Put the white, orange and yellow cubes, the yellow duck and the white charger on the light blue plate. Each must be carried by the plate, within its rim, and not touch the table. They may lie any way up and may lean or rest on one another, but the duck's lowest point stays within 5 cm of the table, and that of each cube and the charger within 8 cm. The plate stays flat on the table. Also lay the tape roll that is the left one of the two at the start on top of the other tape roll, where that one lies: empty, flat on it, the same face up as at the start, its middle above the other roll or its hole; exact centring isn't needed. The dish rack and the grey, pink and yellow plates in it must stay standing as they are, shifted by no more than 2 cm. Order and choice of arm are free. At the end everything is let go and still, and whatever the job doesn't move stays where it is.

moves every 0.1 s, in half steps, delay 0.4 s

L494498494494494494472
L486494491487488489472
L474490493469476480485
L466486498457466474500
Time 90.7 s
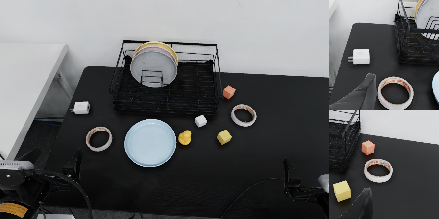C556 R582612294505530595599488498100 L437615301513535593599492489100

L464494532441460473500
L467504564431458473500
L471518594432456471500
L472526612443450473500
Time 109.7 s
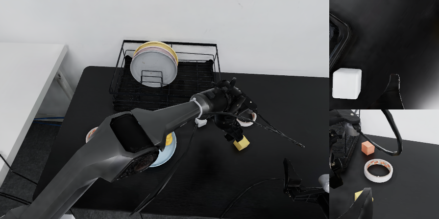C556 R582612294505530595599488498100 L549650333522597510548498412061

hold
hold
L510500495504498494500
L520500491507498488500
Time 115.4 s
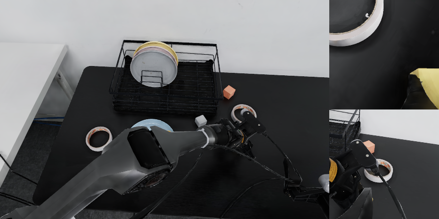C556 R582612294505530595599488498100 L568663328550583524545499411030

L336468540500472500490
L336474536502474500490
L338478534502476500490
L337482532504476500490
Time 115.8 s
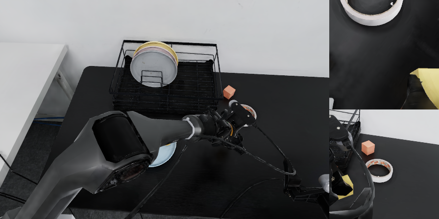C556 R582612294505530595599488498100 L550652330547584527553497416030

L337484530504476500490
L347492526506476498490
L357498523506478500490
L377512520504480498490
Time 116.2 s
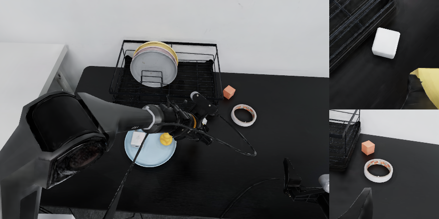C556 R582612294505530595599488498100 L523649335542584534565498424030

L393524515504482498490
L428542510502488496490
L454554504502492496490
L478560501
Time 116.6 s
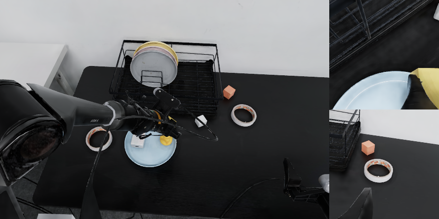C556 R582612294505530595599488498100 L499650339537584541575499434030

L488562495
L490548495
L492536494
L492522494498498502517
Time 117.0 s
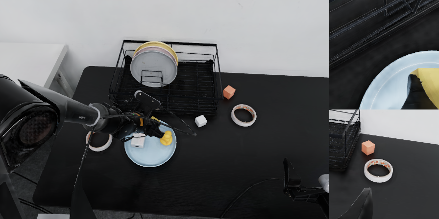C556 R582612294505530595599488498100 L491656341536582544579498439030

L492514494498498502517
L492508494498498502514
L492508494
L492506494
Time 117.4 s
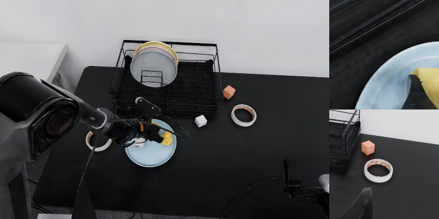C556 R582612294505530595599488498100 L490662341536582544579498438031

L492506494
L494506494
L496506494
L498504496
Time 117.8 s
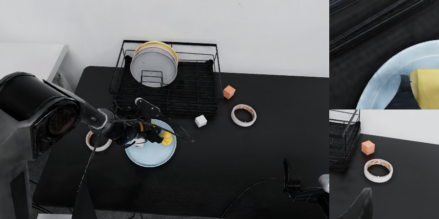C556 R582612294505530595599488498100 L490663341536582545579499439045

hold
hold
hold
R490500499492494502460 L498482496
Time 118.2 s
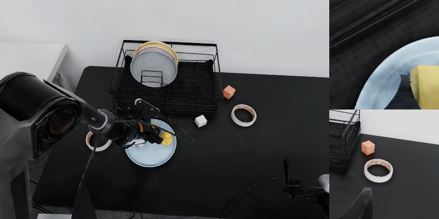C556 R582612294505530595599488498100 L490663341535583544579499439045

R480500499484490503460 L496464494
R467504514468484506463 L485426487500498498500
R459504530454480506483 L477396479500494498500
R447514565448478507494 L446382459498484498540
R439520593448478507500 L419382442496478498540
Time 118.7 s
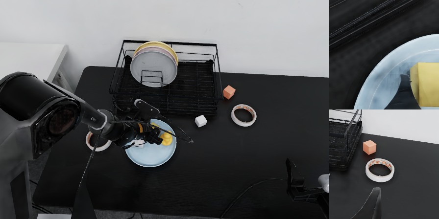C556 R580613293502533594599488502066 L489662340535583544579499439045

R430540612460482506500 L394394427494472498538
R422554618470484508500 L384402420494470498519
R414570615480490509500 L380410416496468496507
R410578613488492507500 L377414412498466496500
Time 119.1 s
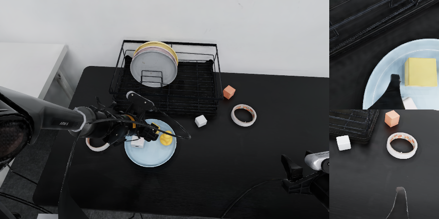C556 R572616300490561579598494517049 L483644335534582546583498444080

R407584609496496506500 L379420410500468496500
R409584607 L379422408502466498500
R415578596506500502500 L389430410504468500500
R420574588508500502500 L399436411504468502500
